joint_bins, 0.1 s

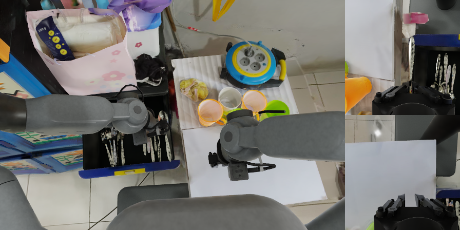R joints 89 63 -133 138 2 16 -34, 253 -175 117, 0 0 -100, -4 100 0, 24. L joints 137 63 -80 -109 7 -3 35, 393 -10 40, 7 -34 -94, -8 94 -34, 7. Camera 102 -17 976, 36 -2 -93, -6 -100 0

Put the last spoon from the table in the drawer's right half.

128 128 128 128 128 128 128 70 128 128 128 130 128 127 128 0
